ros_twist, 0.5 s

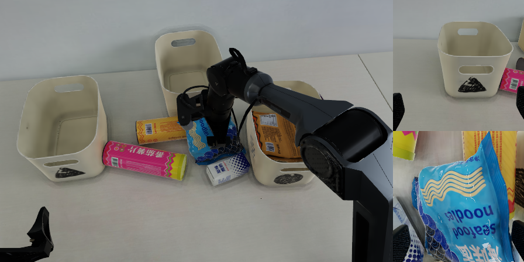R 407 -97 102, 17 8 -98, 98 -3 17, 101. L 181 304 191, 96 2 -29, 4 -100 7, 105. Camera -37 -4 728, 57 -7 -82, -12 -99 0

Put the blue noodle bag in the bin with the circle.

right_twist: {linear: {x: 0.005, y: 0.001, z: -0.031}, angular: {x: 0.00, y: 0.00, z: 0.00}}
right_gripper: {position: 0.102}
left_twist: {linear: {x: 0.000, y: 0.000, z: 0.000}, angular: {x: 0.00, y: 0.00, z: 0.00}}
left_gripper: {position: 0.105}
